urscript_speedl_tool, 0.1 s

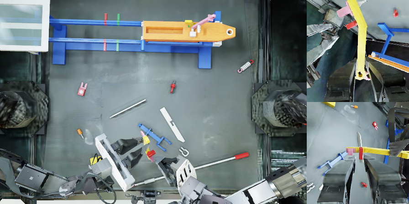R 14 630 -157, -72 63 29, -25 -63 74, 11. L -24 605 -101, 79 50 37, -59 45 67, 11. Camera 839, 0 100 2, 100 0 0

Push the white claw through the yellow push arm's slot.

speedl(in_tool([-0.003, 0.007, 0.001, 0.00, 0.00, 0.00]), a=5) # right
rq_move(213) # right
speedl(in_tool([0.000, 0.000, 0.000, 0.00, 0.00, 0.00]), a=5) # left
rq_move(255) # left
